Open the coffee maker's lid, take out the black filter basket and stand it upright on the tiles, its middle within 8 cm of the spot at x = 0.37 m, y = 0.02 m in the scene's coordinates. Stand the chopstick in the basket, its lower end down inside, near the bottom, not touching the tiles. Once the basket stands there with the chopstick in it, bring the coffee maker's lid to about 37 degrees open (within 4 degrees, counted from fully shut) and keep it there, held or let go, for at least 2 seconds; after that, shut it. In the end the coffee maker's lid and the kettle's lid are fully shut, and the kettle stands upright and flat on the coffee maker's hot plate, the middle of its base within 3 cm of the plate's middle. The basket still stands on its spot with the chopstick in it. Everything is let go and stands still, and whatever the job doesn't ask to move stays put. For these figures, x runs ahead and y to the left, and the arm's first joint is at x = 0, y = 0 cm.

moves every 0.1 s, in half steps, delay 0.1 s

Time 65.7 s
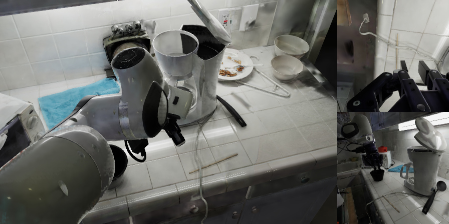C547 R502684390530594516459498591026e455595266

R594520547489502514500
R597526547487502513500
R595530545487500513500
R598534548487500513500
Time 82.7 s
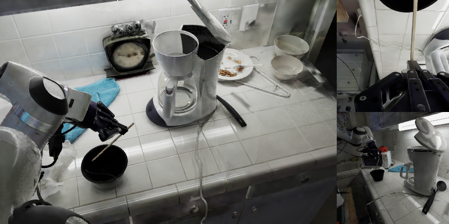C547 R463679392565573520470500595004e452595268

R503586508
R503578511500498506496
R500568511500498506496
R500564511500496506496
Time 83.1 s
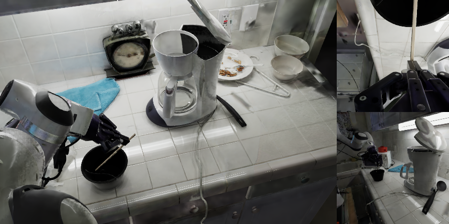C547 R464690392566573520470501595004e451594272

R499560510500496506496
R497546509500496506496
R499542507
R499538507
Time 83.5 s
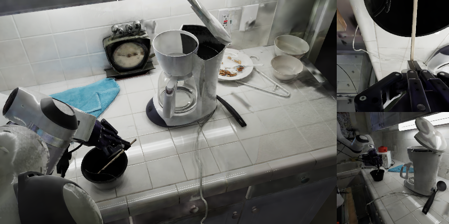C547 R464695392565573520470501595004e451594275

R499538507
R499538507
R499540507
R499540507
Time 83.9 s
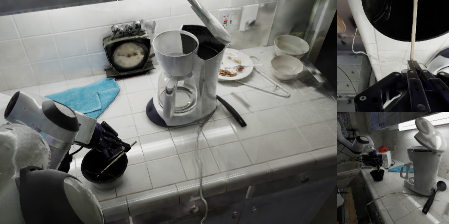C547 R464698392565573520470501595004e450593277

R499534507
R499528507
R499524507
R499522507
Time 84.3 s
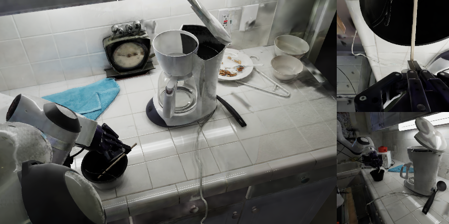C547 R464700392565573520469501595004e450593279

R499518504
R499512501
R499506501
hold
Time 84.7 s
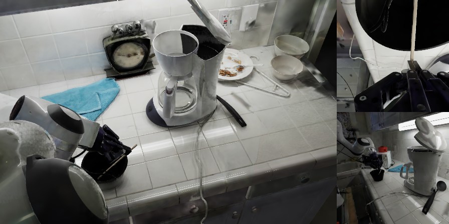C547 R464702393564574521469500595004e451592280

hold
R500498500500500500522
R500498500500500500522
R500498500500500500520
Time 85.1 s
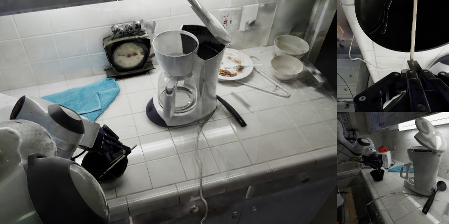C547 R463703393563575521468500595010e451592281

R500498500500500500511
hold
hold
hold
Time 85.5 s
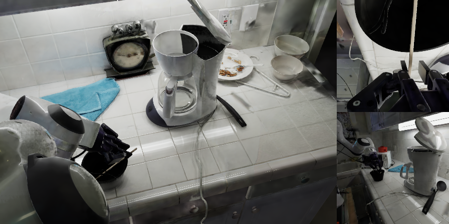C547 R463703393563574521468500595026e451592280

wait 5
R484474493
R469450489
R457426484
R453410477
R481398485499490499500
R510392493497482497500
